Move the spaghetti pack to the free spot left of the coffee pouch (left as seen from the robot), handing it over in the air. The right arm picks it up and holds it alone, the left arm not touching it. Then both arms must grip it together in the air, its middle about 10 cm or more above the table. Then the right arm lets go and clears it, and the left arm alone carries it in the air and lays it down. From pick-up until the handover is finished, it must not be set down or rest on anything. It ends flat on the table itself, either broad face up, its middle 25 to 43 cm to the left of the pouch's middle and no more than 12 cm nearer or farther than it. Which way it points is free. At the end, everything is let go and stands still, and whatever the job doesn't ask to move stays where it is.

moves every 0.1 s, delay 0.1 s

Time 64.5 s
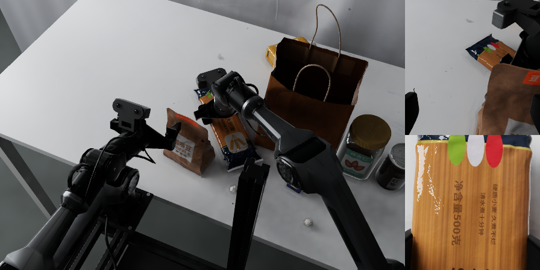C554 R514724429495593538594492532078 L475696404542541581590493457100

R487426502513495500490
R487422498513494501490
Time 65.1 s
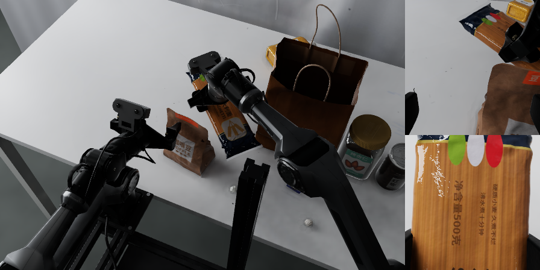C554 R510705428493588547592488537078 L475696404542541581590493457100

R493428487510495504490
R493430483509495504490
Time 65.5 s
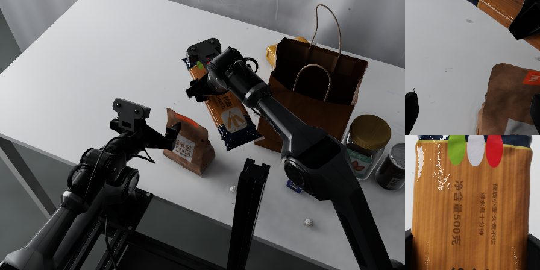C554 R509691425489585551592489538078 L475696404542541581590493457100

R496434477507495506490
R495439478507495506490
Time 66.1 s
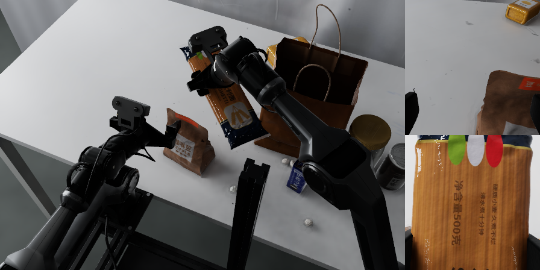C554 R509674414482583552591494541078 L475690404543541581590493456100

R499442462503496514490 L508457492493502494500
R499446461502497515490 L510462489488501490500
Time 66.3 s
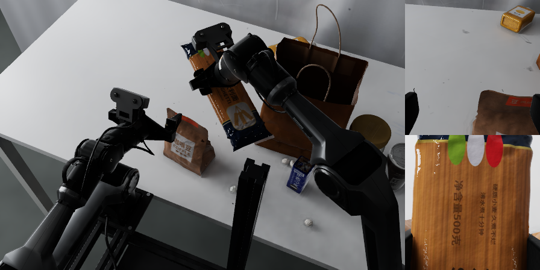C554 R510668409477583551591499542078 L476682403545541580589490455100

R500453458500499518490 L511473488484500488500
R500458456498501519490 L511482487482499487500
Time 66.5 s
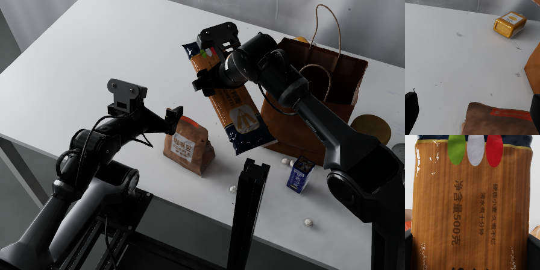C554 R511664403473583549591505542078 L477677401547544577588481457100

R501467455494504521490 L512488487481499487500
R501473456492505522490 L513490486481499487500
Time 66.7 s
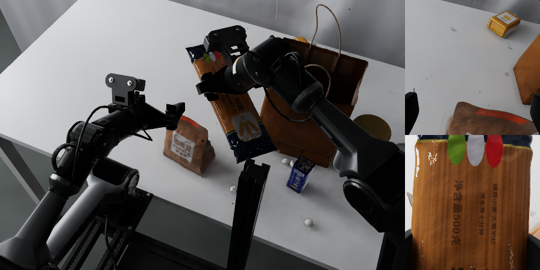C554 R512663396468583546591514539078 L479674399549548573587471460100

R502480460490507522490 L513492486481499487500
R502484465489509522490 L513492486481499487500
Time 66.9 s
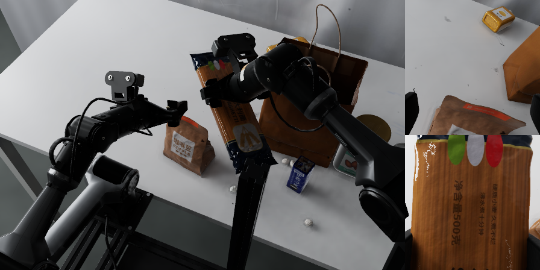C554 R513663388462584540591525533078 L481673397552551568585461464100

R502487470489511521490 L513493487480498487500
R502489472489511521490 L513493487480498488500
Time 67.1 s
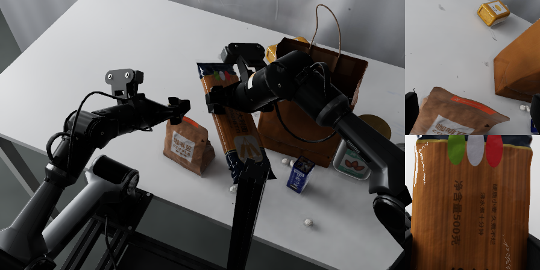C554 R515665383458584535591535524078 L483672395555554564582452470100

R501490475489512520490 L514494486480498489500
R501490477489512520490 L514494485480498489500
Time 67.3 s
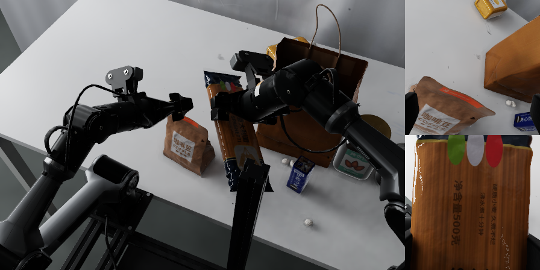C554 R516668378455584531589543514078 L484671393558557558579444477100

R500490479488513519490 L514494485480498489500
R500490481488513519490 L514494486479497489500
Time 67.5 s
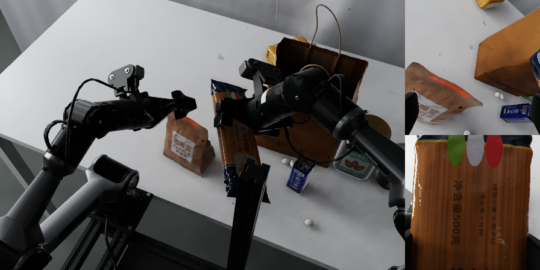C554 R517670375451583527587550503078 L486670391560560553576437485100

R500491483488514519490 L514495487479497490500
R499491485488514519490 L515495486479498490500
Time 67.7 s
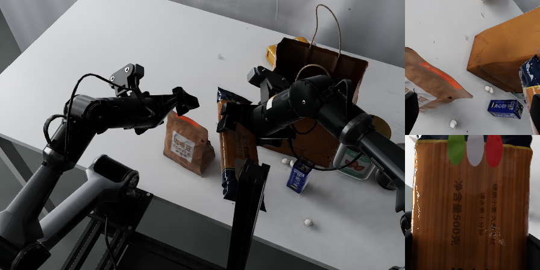C554 R518672372448582524583555491078 L488670389562562548572431495100

R499491487488515518490 L516494486480498490500
R499490488488515518490 L517494486480498490500
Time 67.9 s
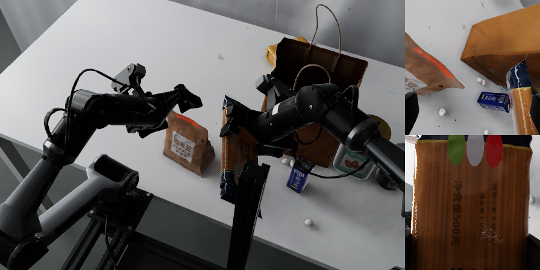C554 R519675369445581521578559479078 L491669387565564542569427504100

R500489491488515518490 L518494487479498491500
R500489493489515519490 L518495487479498491500
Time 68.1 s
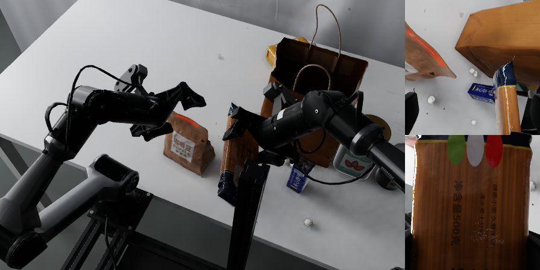C554 R520676368443579520573561470078 L492669386567564538566425511100

R500488495489516519490 L518495487479498491500
R500487497489516519490 L519494487479498491500
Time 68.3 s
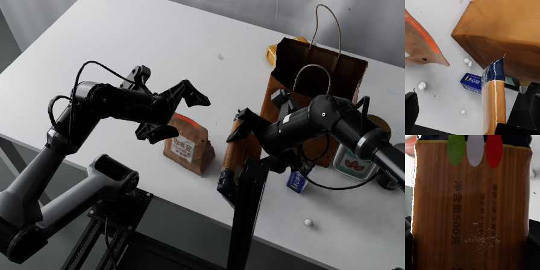C554 R522679366438576518564563456078 L496668384570565530561424523100

R501485500490517519490 L519494487479498491500
R501484502490517520490 L519493487480497491500
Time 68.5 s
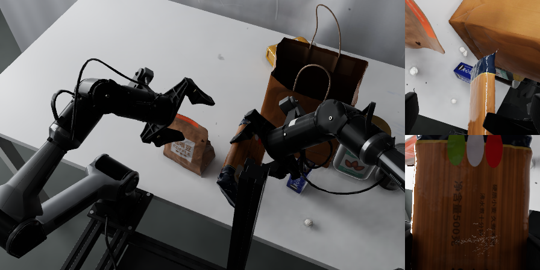C554 R522680366436574519557563448078 L498668382572565525558424530100

R501483504491517520490 L519492487480497491500
R501483505491517521490 L519491489480496491500
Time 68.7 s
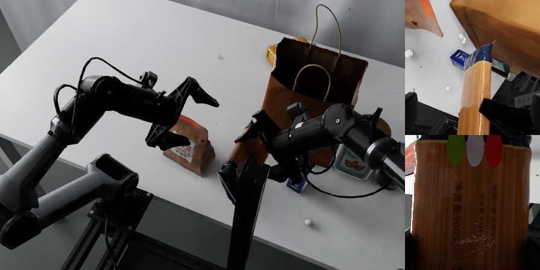C554 R524681366432571520547563438078 L500667380574564518554426540100

R501482506492517521490 L519490490480496491500
R501480507492516521490 L519489489480496491500
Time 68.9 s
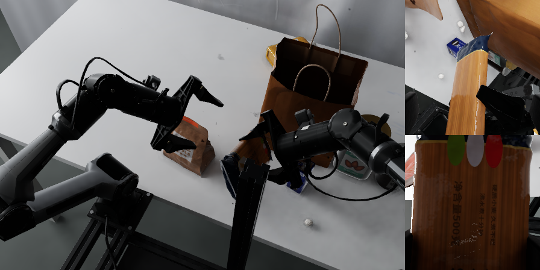C554 R525682366429566523534561429078 L503667378577563513550429550100

R501479508493516521490 L519488489480496491500
R501478508494515521490 L518487489480496491500
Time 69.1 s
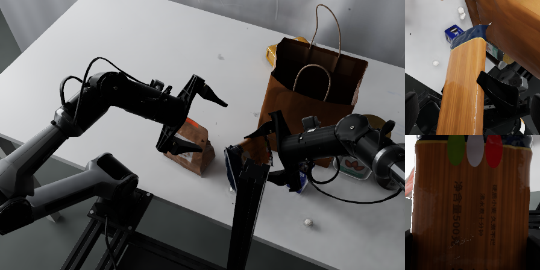C554 R527682368425561527518558420078 L506666376580560507544434561100

R500478507494515521490 L518486489480496491500
R500478506494515521490 L517486489480496492500
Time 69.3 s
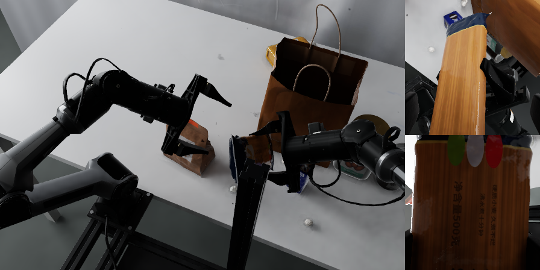C554 R528683369424557532505554416078 L509664374582557502540440569100

R497477504497510517490 L513489493486497494500
R496477503498508515490 L511490494487497495500
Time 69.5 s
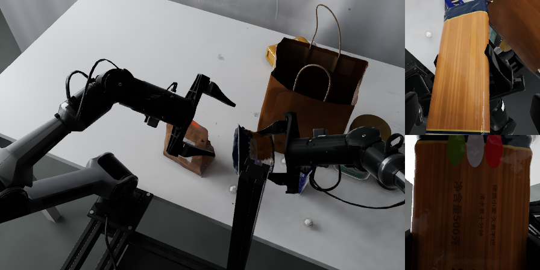C554 R529683370423553535494550413078 L511663372584555499537446576100

R496476503499507515490 L510490495488498495500
R496476502499507515490 L510490494488498495500
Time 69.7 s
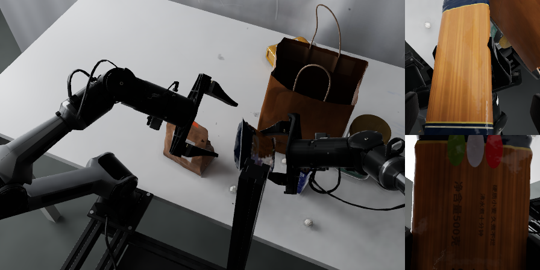C554 R530683371423551538488547412078 L512662371585553497535450579100

R495476502500505513490 L509491495491499496500
R495476502500504513490 L508492496491499497500
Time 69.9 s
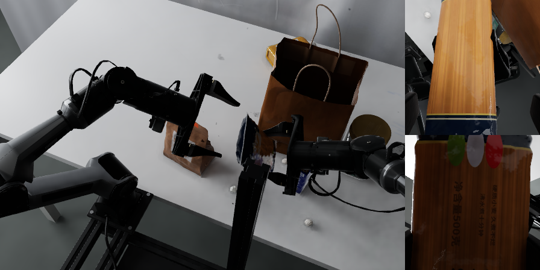C554 R530683371423549540482543412078 L513661370586551494533453582100

R495476501500504513490 L509492496491499496500
R495476501499505514490 L509491495490498496500
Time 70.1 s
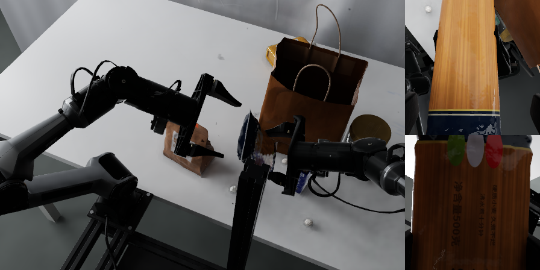C554 R531684371423548542477541411078 L514660370587550493532457584100

R494476500500504513490 L508492496491499496500
R493475500502502511490 L505494497494499498500
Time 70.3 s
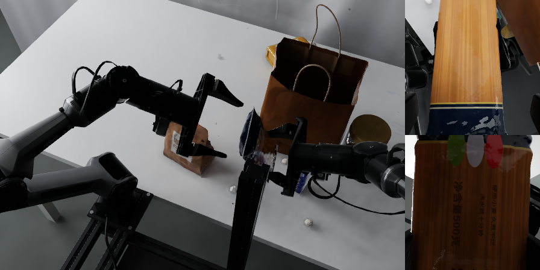C554 R531684371422546543473537411078 L515659369588548491530461587100

R493474501504500509490 L504496499497500499500
R493474501504499508490 L503497500
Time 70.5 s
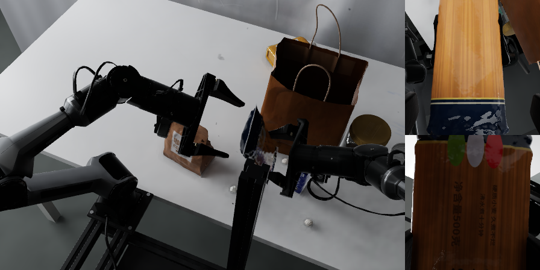C554 R531684371423546544471536411078 L515659369588547491530462588100

R493474500505498508490 L502497500
R492474500505498507490 L502497500
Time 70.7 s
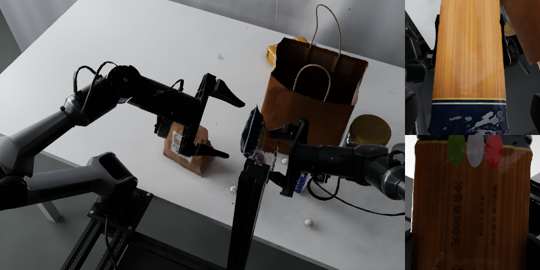C554 R531684371423545544471536412078 L516659369588547490530462588100

R492477499504498506490 L502498500
R493483499503497505490 L501498500
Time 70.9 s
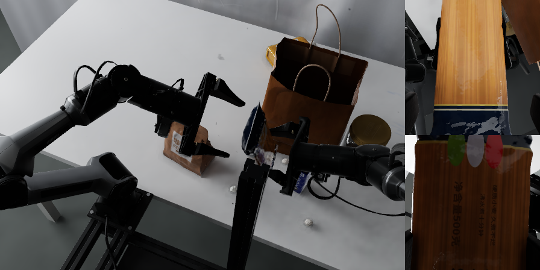C554 R531681372422543545469537412078 L516659369588547490530462588100

R495489499502498503490
R497495499
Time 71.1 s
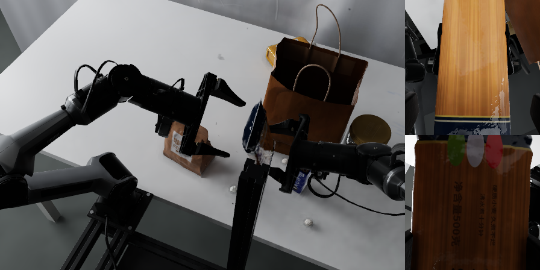C554 R529678371420539545469537412078 L516658369588547490530462588100

hold
hold
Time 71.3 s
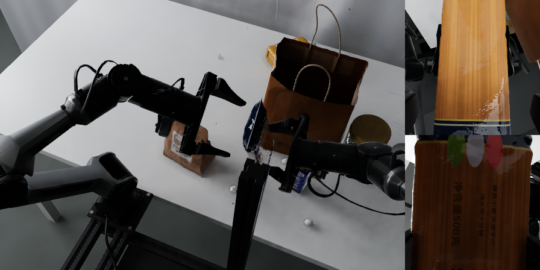C554 R529678371419539545469537412078 L516658369588546490530462588100

hold
L508509500499501498500
L515517500498502497500
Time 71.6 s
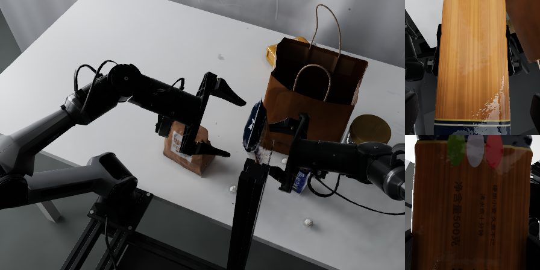C554 R529678371419539545469537412078 L516658369588546490530463588100

L521521501499502497500
L521519501
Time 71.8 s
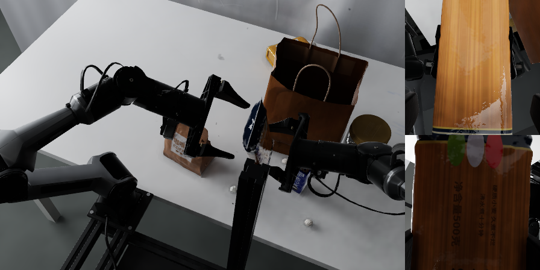C554 R529678371419539545469537412078 L520662369589544487530464588100

L519515500
L515512500500499499500
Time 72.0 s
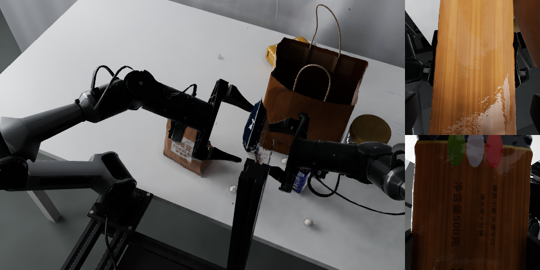C554 R529678371419539545469537412078 L524664369589543487530464588100

L512511500
L509510499
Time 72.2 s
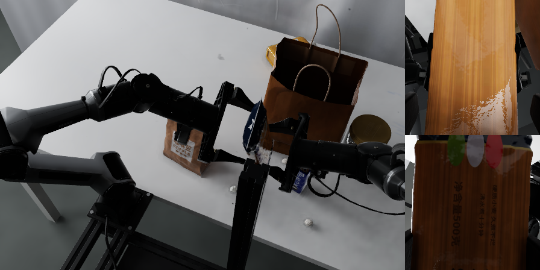C554 R529678371419539545469537412078 L525665369590543487530464588100

L507509499
L506509498
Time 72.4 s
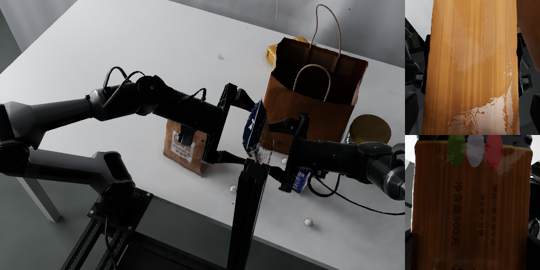C554 R529678371419539545469538412078 L527666369590542487529464589100

L506509498
L506509498
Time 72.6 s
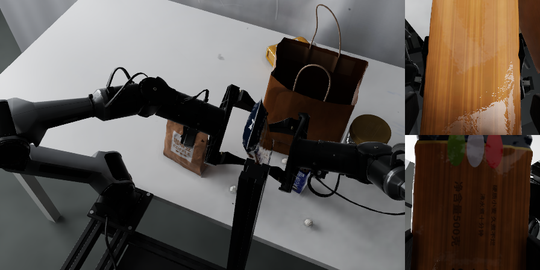C554 R529678371419539545469538412078 L528667368590542487529464589100

L504507499
L502506499502500501460
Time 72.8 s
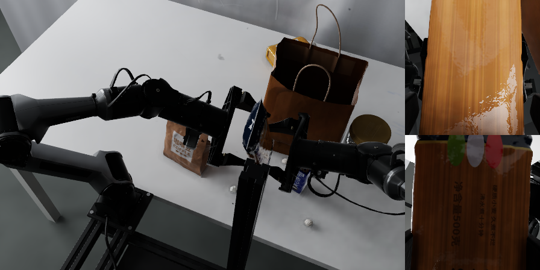C554 R529678371419539545470538412078 L530667368590542488529464589100

L500505499502501501460
L499504500501500501460
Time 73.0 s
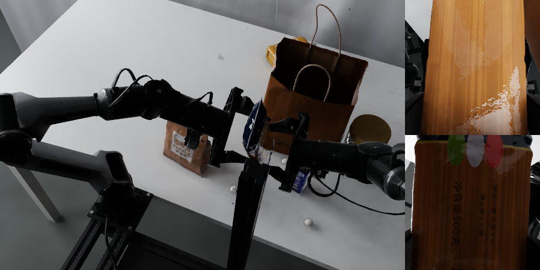C554 R529678372420539545469538413078 L530668368590542487529464588078

L499504501501500501460
L499504500501500501460
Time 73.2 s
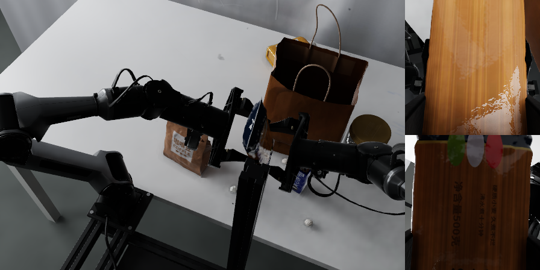C554 R529678372420539545469538413078 L530668368590542487529464588078

L499503500501500501460
L499503500
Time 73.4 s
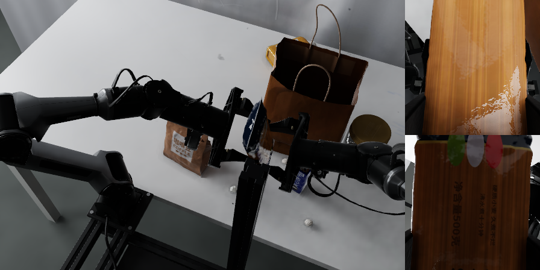C554 R529678372420539545469538413078 L530668368590542488529464588078

L499503500
L499503500
